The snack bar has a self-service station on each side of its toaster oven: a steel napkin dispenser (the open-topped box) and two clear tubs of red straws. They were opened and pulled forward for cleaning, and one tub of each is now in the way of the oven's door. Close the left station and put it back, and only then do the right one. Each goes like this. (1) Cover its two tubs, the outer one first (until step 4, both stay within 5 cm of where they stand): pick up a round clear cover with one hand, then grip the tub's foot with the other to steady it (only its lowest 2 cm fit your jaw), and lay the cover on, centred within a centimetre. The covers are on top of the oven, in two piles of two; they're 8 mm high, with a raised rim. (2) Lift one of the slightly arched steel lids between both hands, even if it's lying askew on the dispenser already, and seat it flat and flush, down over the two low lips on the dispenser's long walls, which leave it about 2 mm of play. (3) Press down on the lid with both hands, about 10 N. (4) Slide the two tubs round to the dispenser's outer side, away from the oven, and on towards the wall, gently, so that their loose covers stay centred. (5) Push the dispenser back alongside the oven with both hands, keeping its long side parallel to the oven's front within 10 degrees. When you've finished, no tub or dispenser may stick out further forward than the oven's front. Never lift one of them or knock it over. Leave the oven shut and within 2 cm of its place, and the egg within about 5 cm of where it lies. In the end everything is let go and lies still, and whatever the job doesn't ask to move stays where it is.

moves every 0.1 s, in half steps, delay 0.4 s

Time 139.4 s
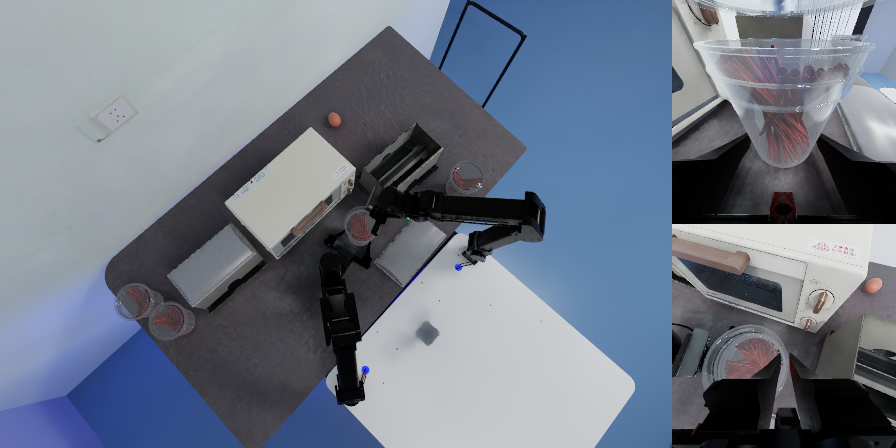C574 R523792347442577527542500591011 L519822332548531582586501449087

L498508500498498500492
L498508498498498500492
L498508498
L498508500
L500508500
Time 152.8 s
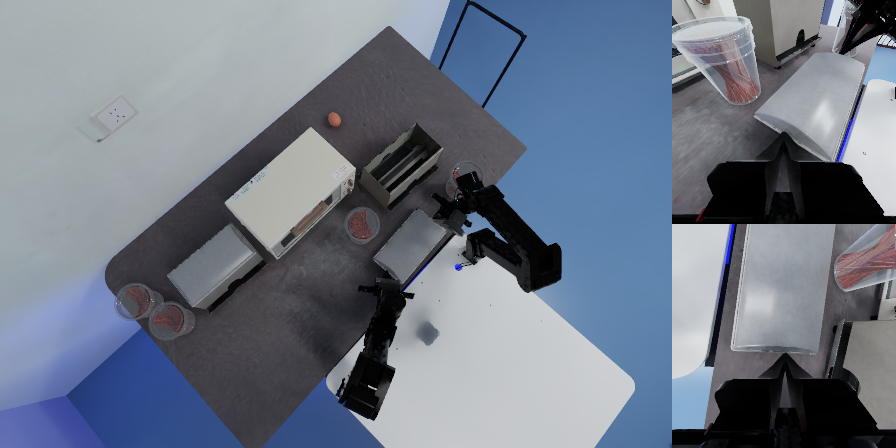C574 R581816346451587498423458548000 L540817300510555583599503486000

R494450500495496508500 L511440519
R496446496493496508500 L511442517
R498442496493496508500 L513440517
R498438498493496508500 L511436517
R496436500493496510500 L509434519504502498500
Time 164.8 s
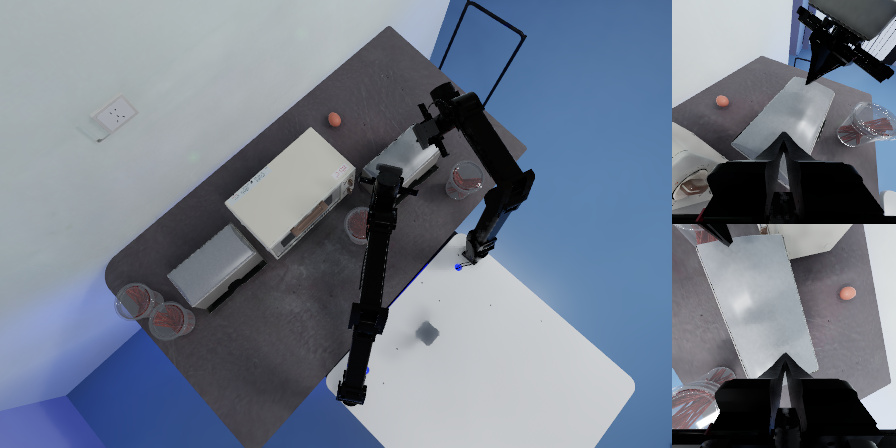C574 R562780398465594506459479589000 L542777372524555580596497473000

R531506536516528477500 L449522506491480509500
R531506536516526477500 L447522506491480509500
R535504541518520479500 L448520504491480509500
R539504545520516479500 L446518502493480510500
R541502547519514481500 L444518500493480512500
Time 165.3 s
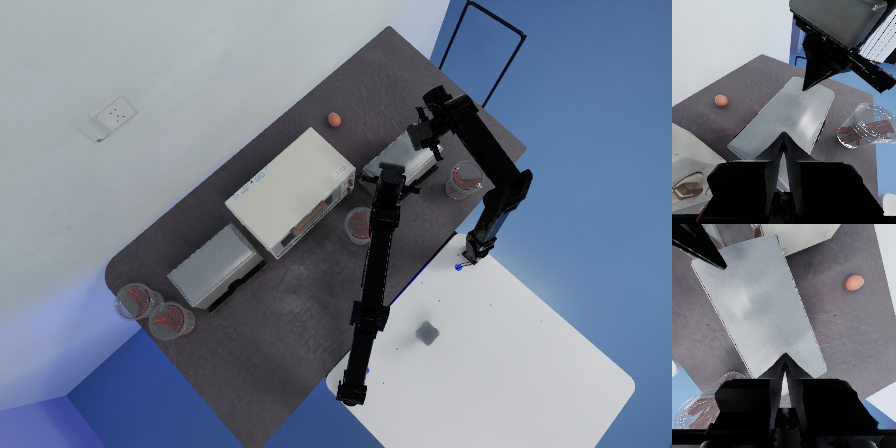C574 R561782395471595506468484594000 L544777373523556580597497474000

R539502547519512481500 L444518502493482512500
R539502547519512481500 L444514502495482510500
R539500547519512481500 L444516502495482510500
R531498538517510485500 L454512501495486508500
R526500528513506487500 L470498502498490506500
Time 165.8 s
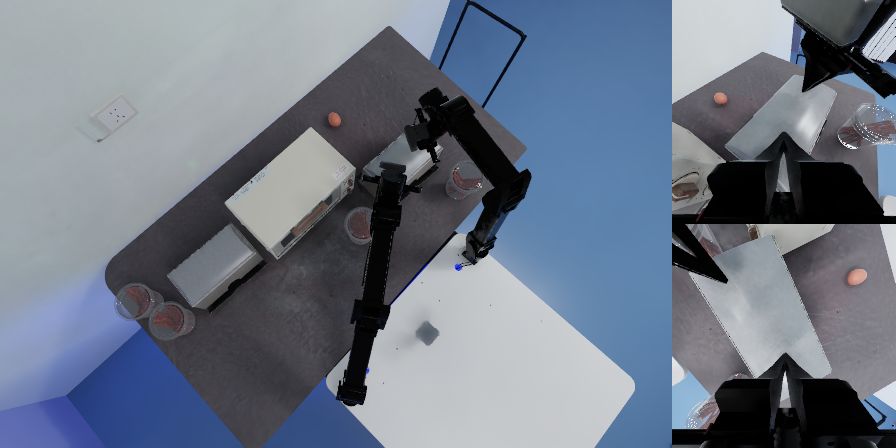C574 R560782395473596506471486595000 L544778373522556579597497475000

R521502518509504489500 L486496499
R513502511507502492500 L498504500
R508500507 L500508498
R504500502
R504502500
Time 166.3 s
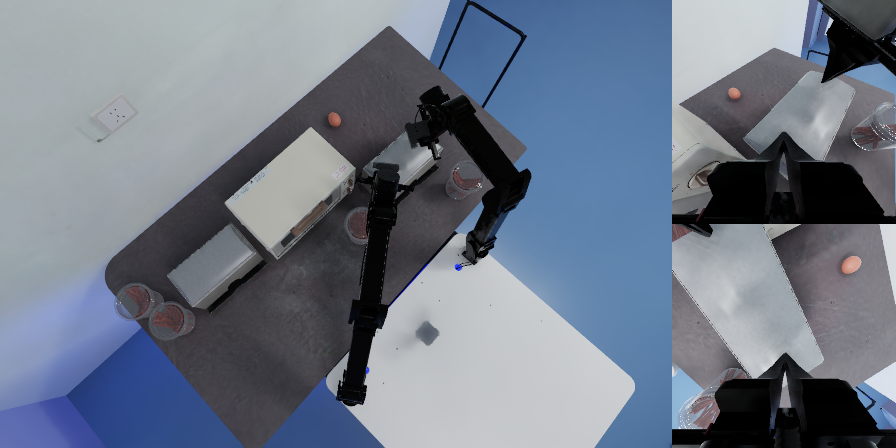C574 R564782399479597514474481595000 L537779374514559580598501483000

hold
hold
hold
hold
R502514502 L498516500
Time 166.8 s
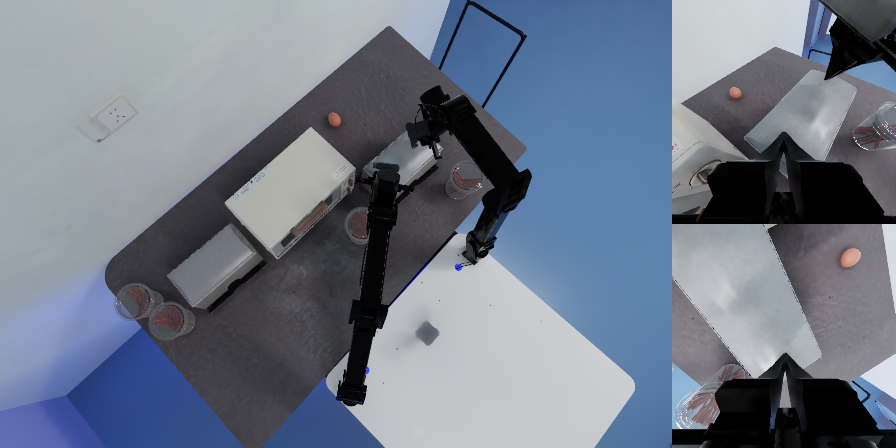C574 R564782400481597516474480594000 L537780373513560579599501483000

R504524504 L496528500
R504522504 L496520502
R502514502 L496506500
R504516498 L496512498
R506518496 L496518496
R506522496 L496524494
R508526495494502496500 L494528494
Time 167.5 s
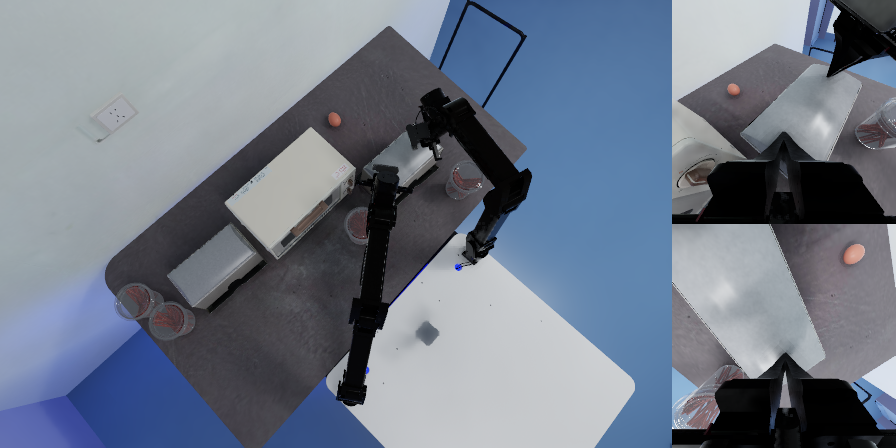C574 R565785400480597517474478594000 L537784374513559580599501483000

R509528493494502496500 L495532492
R511530493494502496500 L497536490494500500500
R511530493492502493500 L497534490492500501500
R509530493490500493500 L497530492490500501500
R509530493490500493500 L495532490488500501500
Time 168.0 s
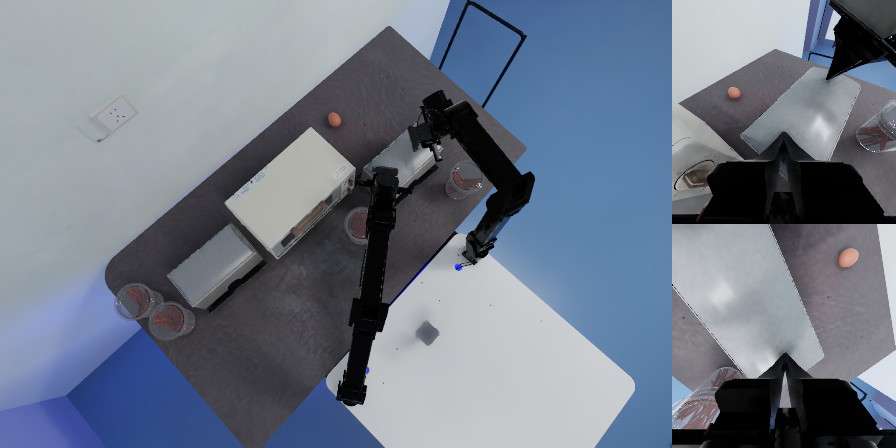C574 R565785400478596519474475593000 L537784374514556582599501483000

R509530493490500493500 L495532490490500501500
R509530493490502493500 L495532490490500501500
R509530493491502491500 L497530490490500501500
R509530493491500491500 L499528490490500501500
R509530493490500493500 L497528492490500501500
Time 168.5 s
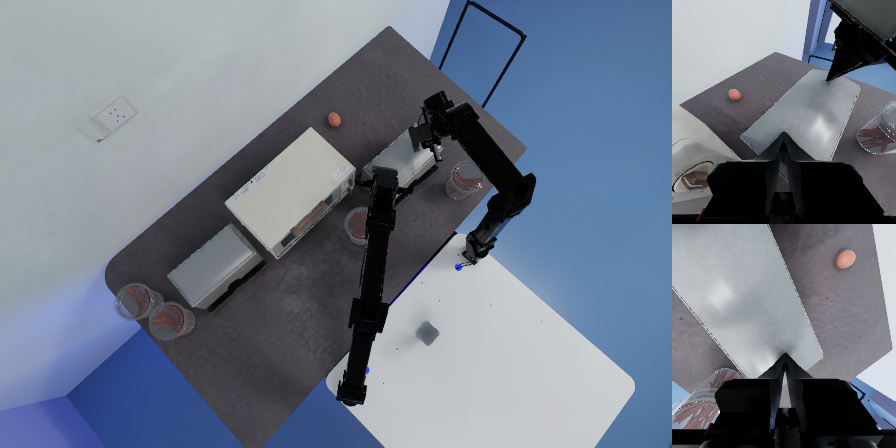C574 R565785400477595520475474593000 L537784374514554583599501483000

R509530493490502493500 L499524492492500501500
R509530493490502493500 L499522492492500501500
R509530493490500493500 L498520494492500501500
R509530493490500493500 L498520494492500501500
R509530493491502491500 L498520494492500501500
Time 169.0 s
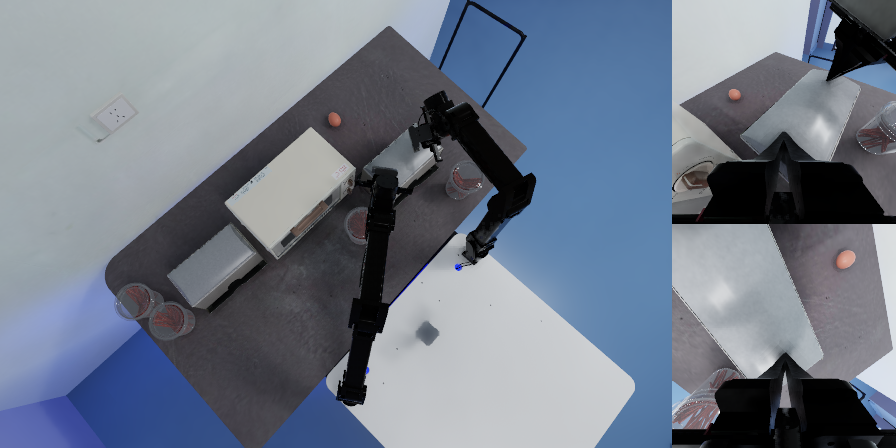C574 R565785400477595520475474593000 L537784374514554583599501483000

R509530493491502491500 L498520494494500502500
R509530493490502493500 L498520494494500502500
R511530493490502493500 L498520494494500500500
R509530493490502493500 L500520494494500500500
R509530493491500491500 L498520494494500502500
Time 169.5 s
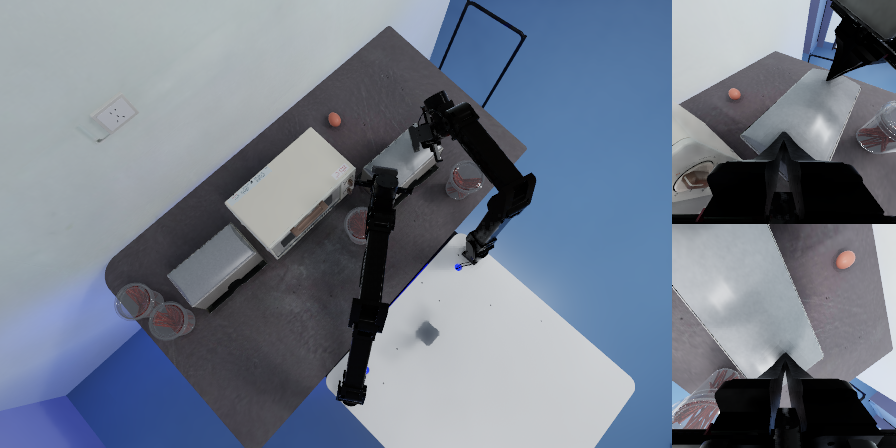C574 R565785400477595520474474593000 L537784374514555582599501483000

R509530491491500491500 L498520494494500502500
R509530493490502493500 L499526492494500502500
R509530493490502493500 L499530492492500501500
R509530493491500491500 L499530492492500501500
R509530493491500491500 L499530492492500501500
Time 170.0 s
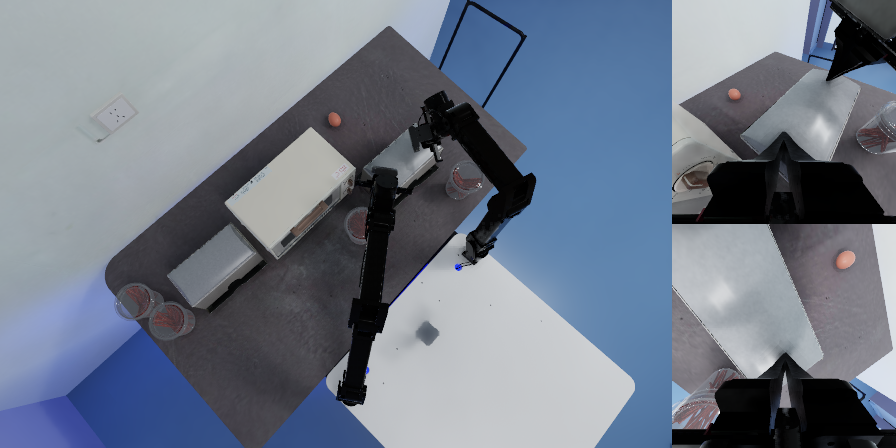C574 R565785400476595520475474593000 L537784374514554583599501483000

R509530491491502491500 L499530492492500501500
R509530493490502493500 L499530492490500501500
R511530493490502493500 L499530492490500501500
R509530493491502491500 L499530492490500501500
R509530493491502491500 L499530492490500501500
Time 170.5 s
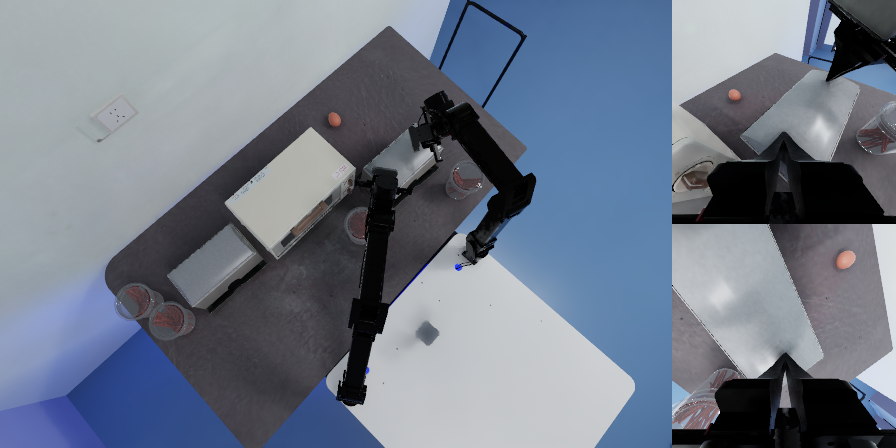C574 R565785400477595520474474593000 L537784374514554583599501483000

R511530493491502491500 L499530492492500501500
R511530493490502493500 L499530492492500501500
R509530493491502491500 L499530492490500501500
R509530493491500491500 L499530492490500501500
R511530493491502491500 L499530492490500501500
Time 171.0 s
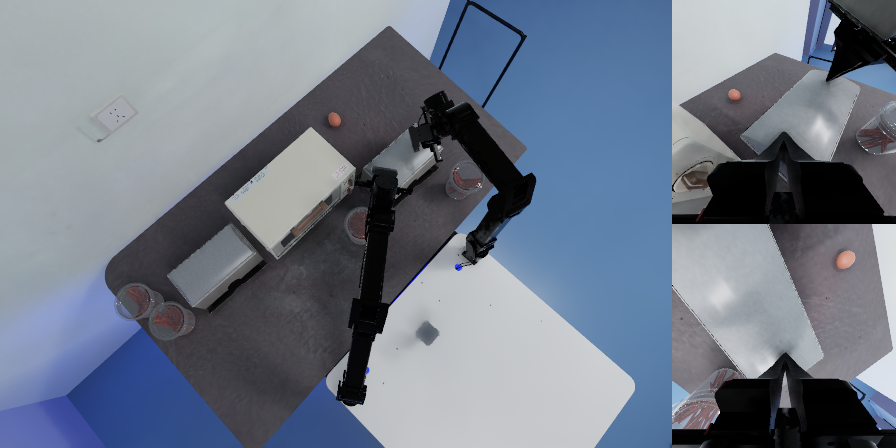C574 R565785400477595520474474593000 L537784374514554583598501483000

R511530493490502493500 L499530492490500501500
R504508496490502493500 L500498496490500501500
R498488502491500491500 L500468500492500501500
R498470502492502493500 L500454498494500502500
R502452500 L500436500
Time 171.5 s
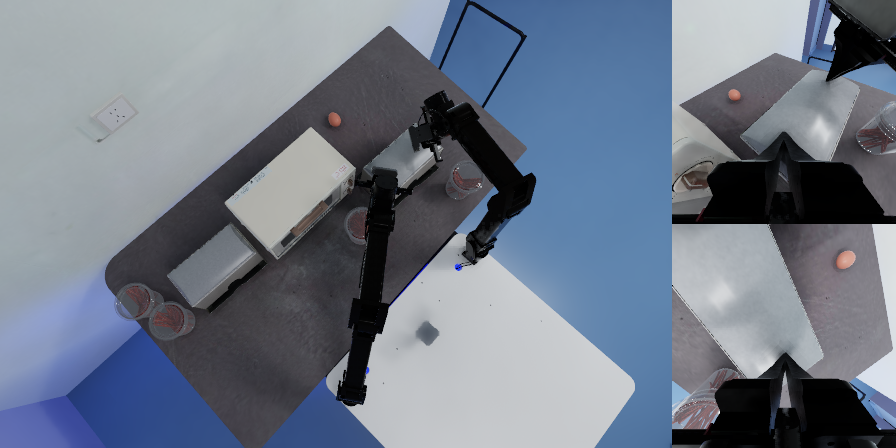C574 R565785400477595520474474593000 L537784374514554583598501483000

R519454487500504504500 L496432494510500499500
R538470479499506508500 L493428487518498497500
R554482472501506512518 L491426481524498496518
R560488468503506516518 L487422481529496494518
R560496468505508518530 L485422483533496494529
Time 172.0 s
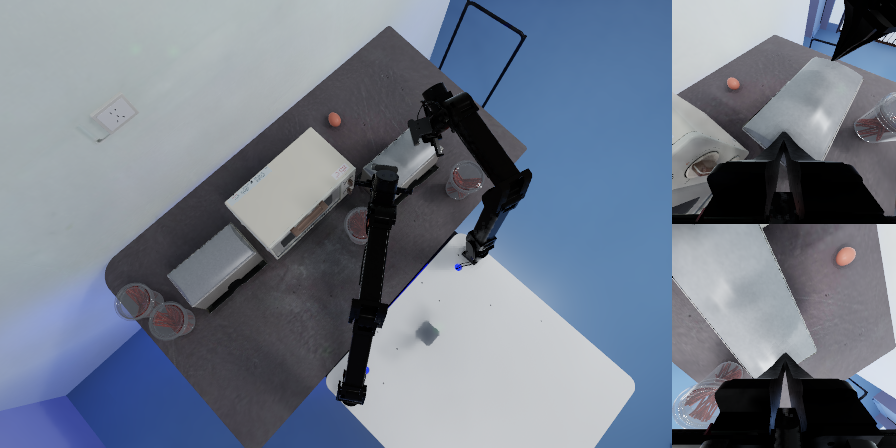C574 R566778401480596517475478594000 L536784370513566574598501483000

R560498470505508520519 L485424483533496494519
R540498481503504516510 L490422497533498494509
R540502481503504516520 L490424495533498494519
R548504473503506520519 L487430483533496494518
R542502475503506516511 L491430489532498496509
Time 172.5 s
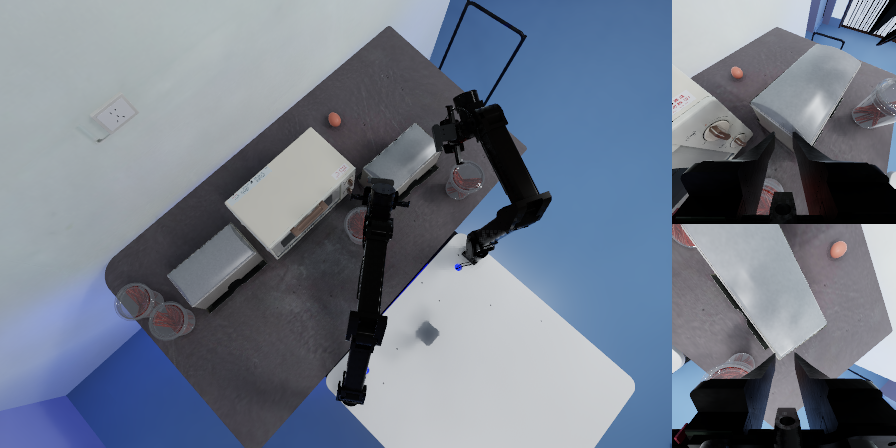C574 R582776393471593522486473595033 L533785359512566574599500484033

R538502475503504518519 L489428489534498497518
R546506469502506522518 L483434481534498497518
R538504475501506518510 L489430489532498496510
R532506468501506520519 L487430485534498495519
R541512461500508524518 L482438471534498495518
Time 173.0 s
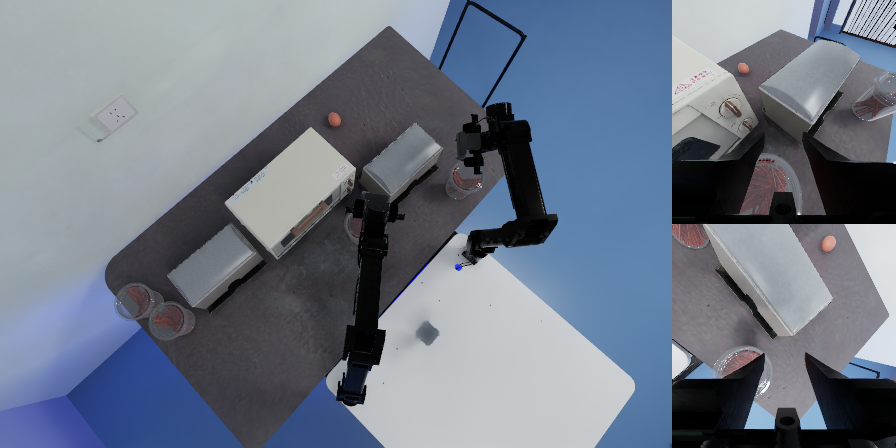C574 R593777389463590526495471595056 L530785351511564576599500486056

R528508470501506518510 L489434487532500496509
R524510470501506520500 L489434487534500497500
R533514464500510524500 L486442473536500497500
R522510472499508518500 L491438485534502497500
R518512471501506520500 L491436489536502499500
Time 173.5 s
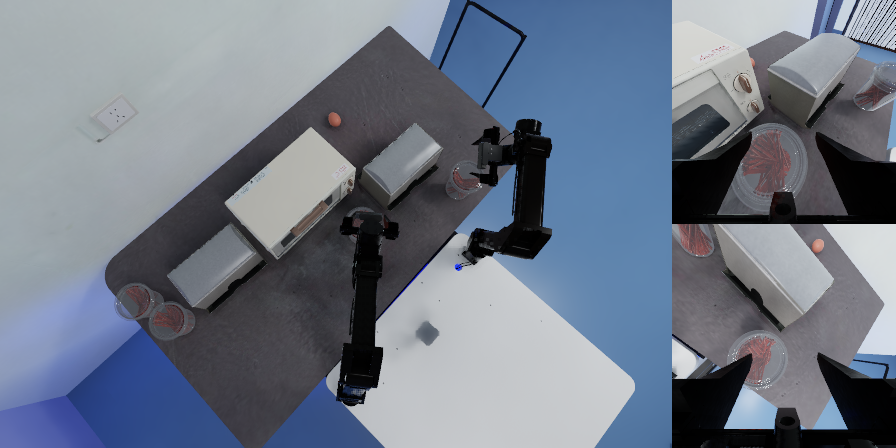C574 R606780381453583530509471595087 L524788339509560579599500489087

R529520464500512526500 L488444475536502499500
R537534457498516532500 L487456463536502499500
R533538458499514534500 L488458467538504497500
R516522475502508524500 L494444494536504499500
R511526483504508524500 L496450500536504499500
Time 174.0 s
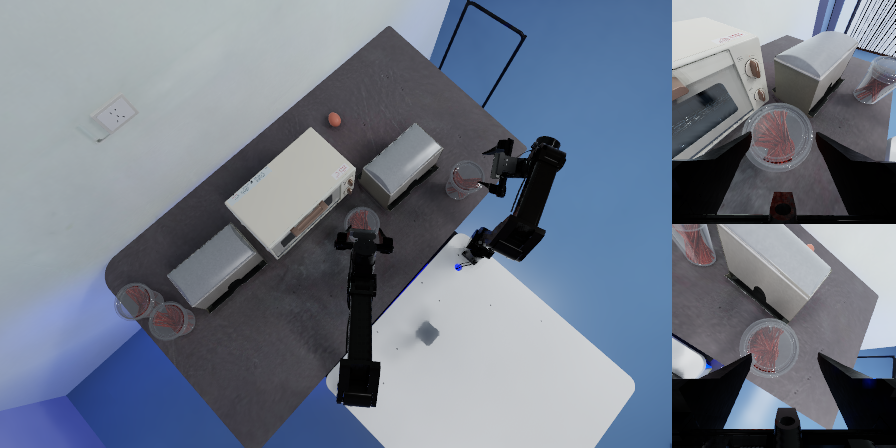C574 R615785375445575535522473594087 L521793327509556582599500489087

R515540483504514530500 L494464494536504499500
R516558479501516536500 L495488492534504499500
R511560485503516534500 L496490502536504499500
R504536494504510522500 L499466516536504499500
R500536496505510520500 L500468522536504499500
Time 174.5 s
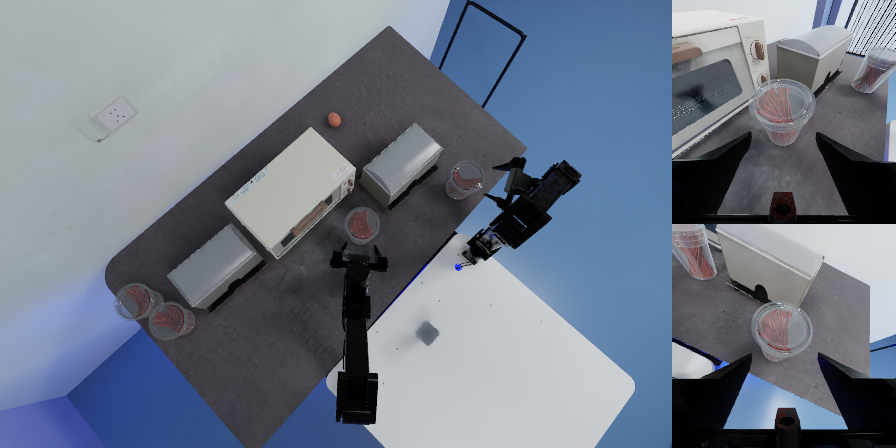C574 R622795368434562541539481590087 L518801316511551585599499487087

R498546494504512526500 L498484522536504499500
R496536494500510522500 L501478520530502500500
R496534498503508518500 L500468526534502501500
R494536498503510520500 L502470530536504501500
R492534495501508520500 L502476526530504500500
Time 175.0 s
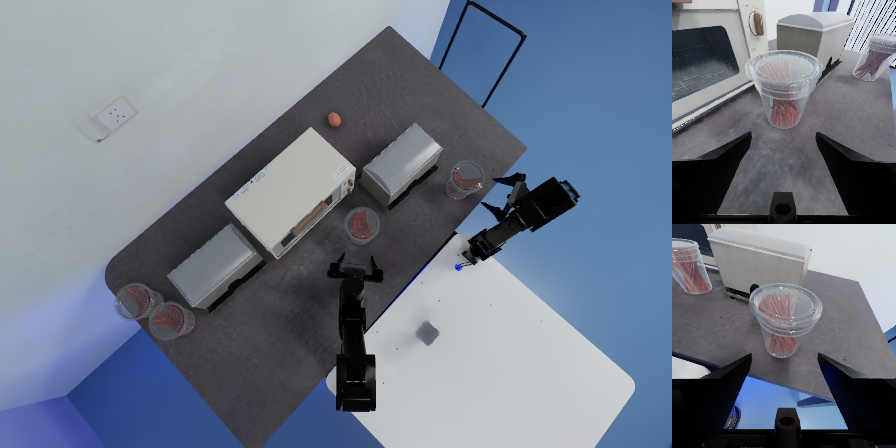C574 R624807365427548548550489586087 L517812312513547587599499486087

R494524500501508516500 L502464532532504500500
R492520503501506514500 L501460536532502500500
R490516503501506514500 L501460534530502500500
R490512501501504512500 L501454534530502500500
R492504499499504508500 L504450530528502500500
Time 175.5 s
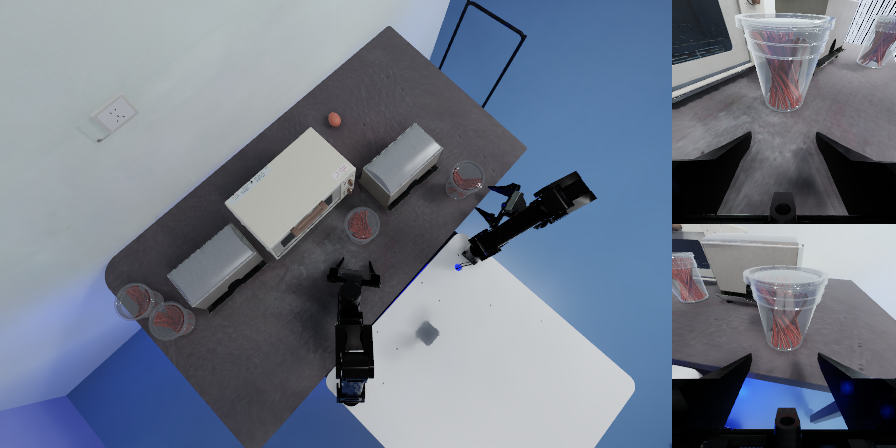C574 R624818364424536554557497582087 L516824311514545588599498485087

R490500503500502506500 L504452530524502500500
R487500507500502506500 L504452532522502500500
R483500509500502506500 L505456534522502500500
R483500507498502506500 L505458534520502499500
R485498507496502506500 L504458530520500499500
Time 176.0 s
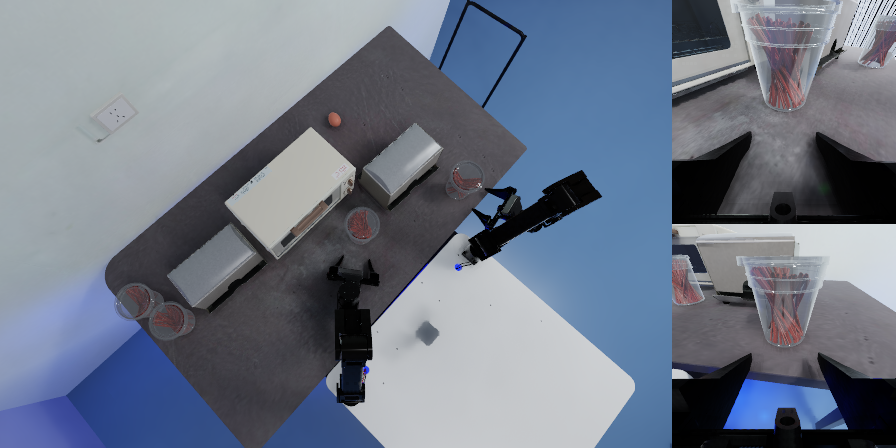C574 R623822365424532557559498581087 L516826313515541590599499484087

R492496503496502506500 L504458524518500499500
R494494502497502508500 L505458520518500499500
R494494500497502508500 L505458518516502499500
R494492500498502506500 L505458518516502499500
R494492500498502506500 L505458518516502499500
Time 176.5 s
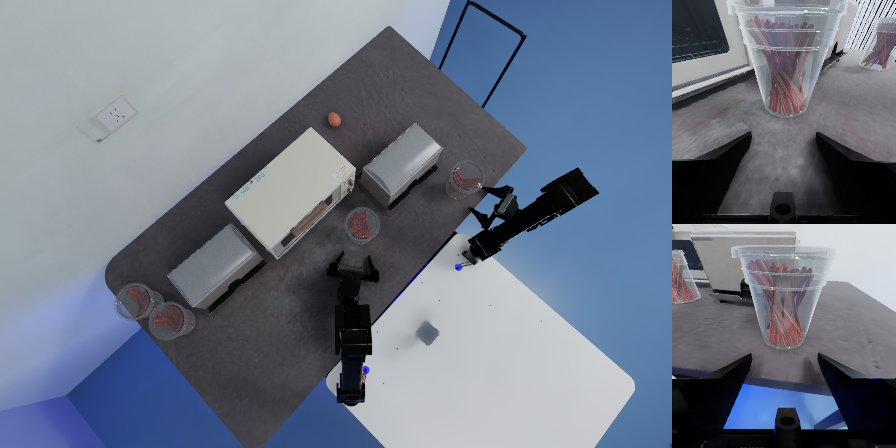C574 R621823366424532557559497581087 L516826317515539591599500484087

R494492500498500506500 L505458516516502499500
R496494498498500506500 L503460514516502499500
R498496498 L501466514514500499500
L501478510510500501500
L500488504
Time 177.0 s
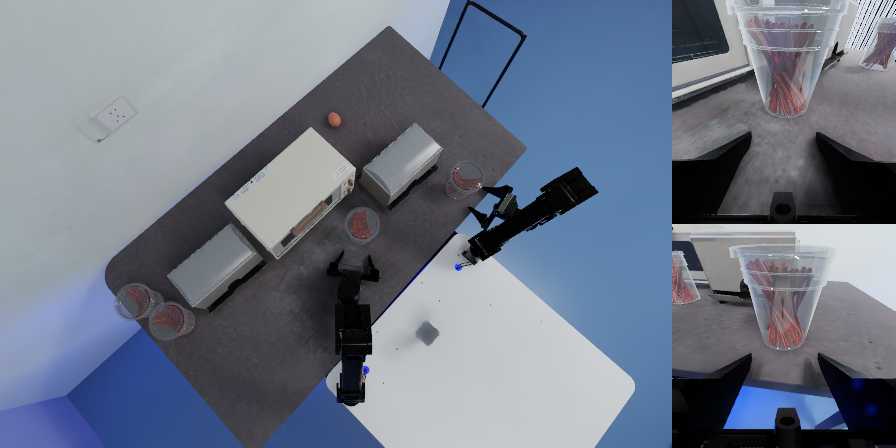C574 R620823367424531557559498580087 L517826317515538591599500484087

L500494502
hold
hold
hold
hold
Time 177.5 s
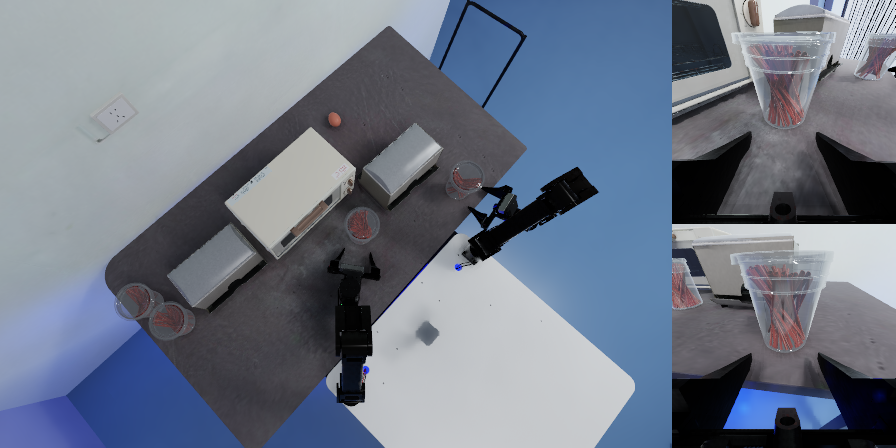C574 R620823366423530557559500580087 L517822318516533593599501483087

R487504509 L503504516
R474506520 L506506531
R470508526 L507512537
R472510528 L507516537
R476508526 L505514536
R482504525 L505512534
R491502517 L502512522
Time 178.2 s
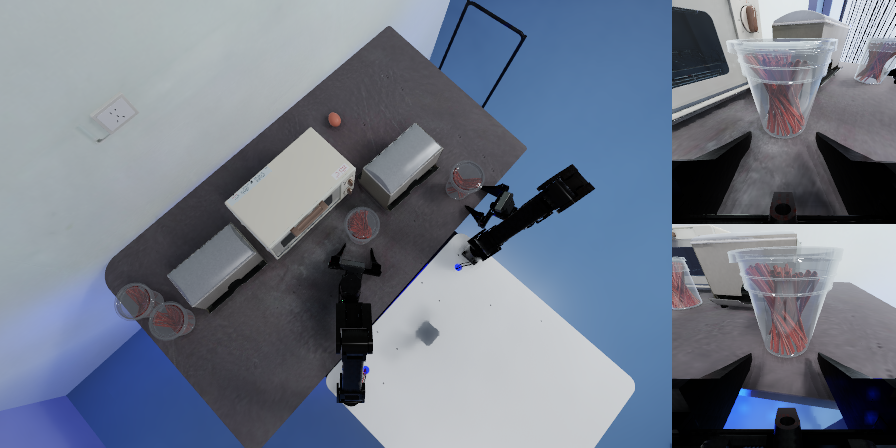C574 R615823369423530555558500581087 L518821324516531594598501483087

R493502514 L503512516
R493500512 L503512518
R493500514 L503510520
R495500514 L503510516
R497500510 L502510506
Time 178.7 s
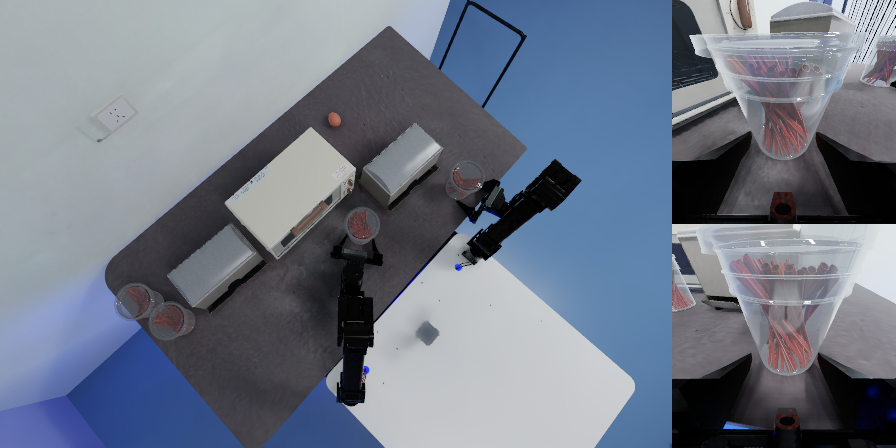C574 R611824372423531556559500581087 L520822331516531594598501483087

R497500510 L500510500496498500491
R493498512 L498510498496498500491
R491498513 L498510498496500500492
R493498514 L498510498496500500493
R499500512502502500491 L498510498496500500493
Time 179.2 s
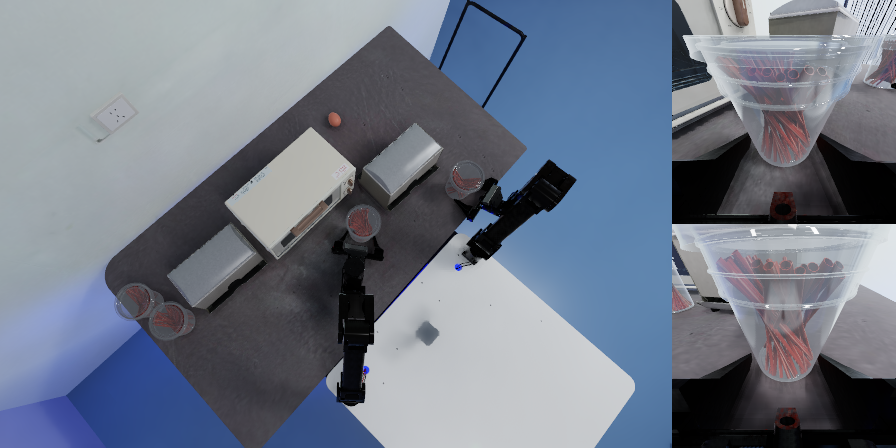C574 R609825374423531556559501581087 L520822334516531594598501483086

R501498508502502500491 L498510498
R502498506502502500493 L498510498
R502498504504502500494 L498508498
R504498504504502498494 L500508498
R504498504504500498504 L500508498
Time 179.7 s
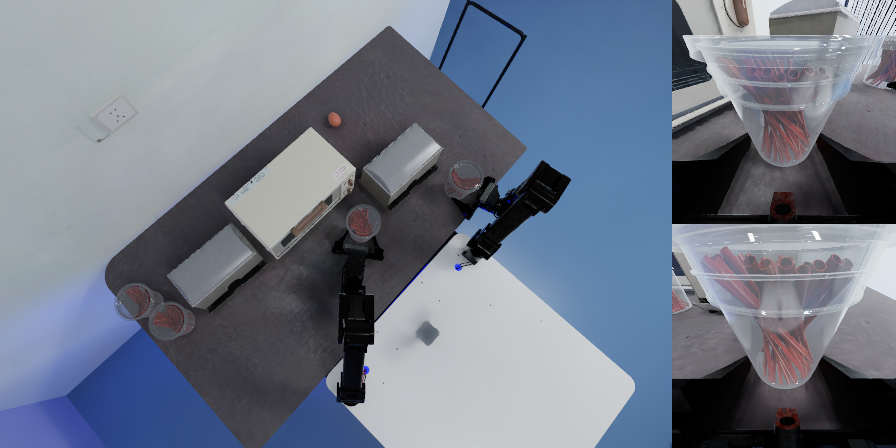C574 R607825375423531556559501580085 L520822335516531594599501483086

R502498504 L500508498
L500508498
L500506498
hold
hold
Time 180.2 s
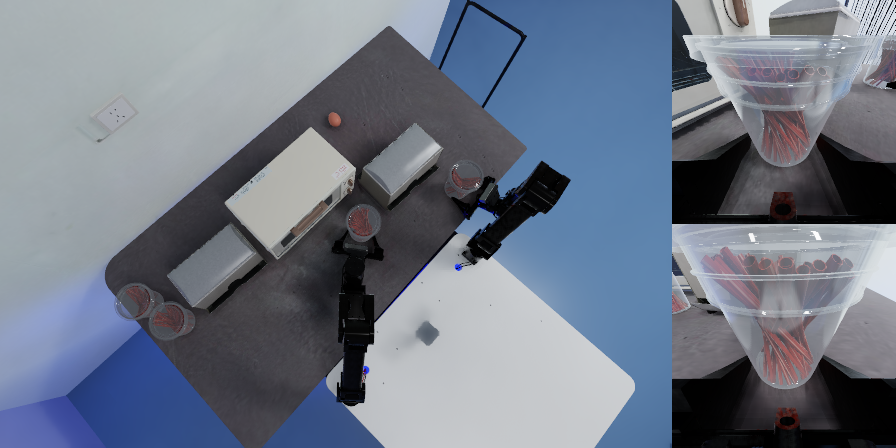C574 R607825376424531557560501580085 L520822335516531594599501483086

R500502500 L500504498
R500504500 L500506498
R501504516 L512506497
R502504530 L524506496500502500490
R504504548 L543506493498506500490
R506504559498500498500 L555506492498508500490
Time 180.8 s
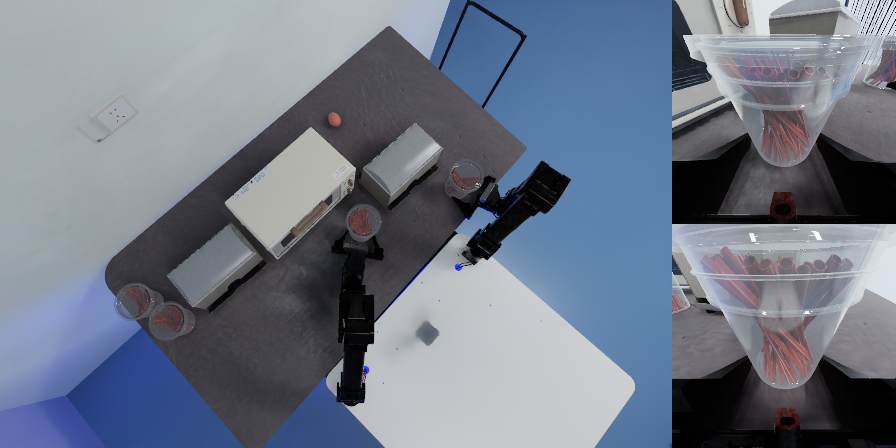C574 R607825376424531557560500580085 L520822335516531594599501483086

R507504567 L563506491498510500490
R507504571496500500500 L565506491498510500490
R502504576 L565506491498510500490
R498504578 L567504491498510500490
R492502578 L567504495496510500490
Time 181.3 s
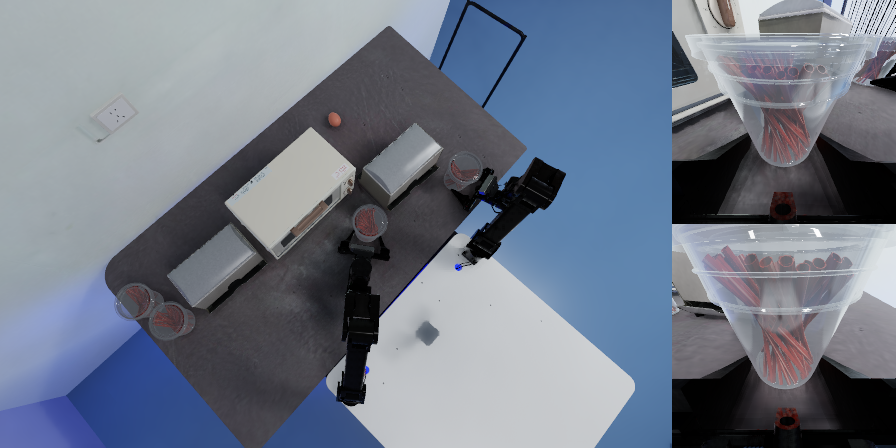C574 R607825385422529556558499581085 L527822335517530594598501482086

R490502579498506496500 L566504497498508500490
R484502581498508496500 L564504503498508500490
R482502581498508498500 L562504507498508500490
R490504553498508498500 L540504505498506502490
R488504553498510498500 L537504509498506502490
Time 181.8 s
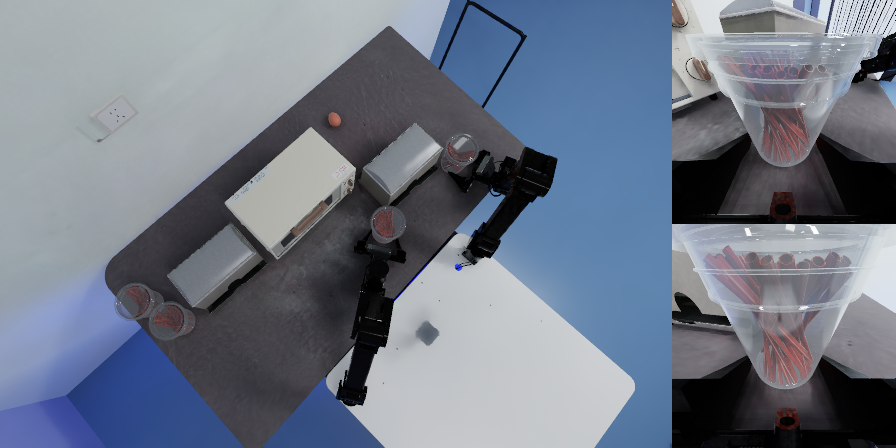C574 R604825403421529554557501582085 L543822334523530593597501476085

R479504563498508498500 L545504517498506500490
R486504553498510496500 L537506511498506500490
R482504551498510498500 L537506513498506502490
R475504562498510498500 L540502523498506502490
R486504553498510496500 L535506515496506502490
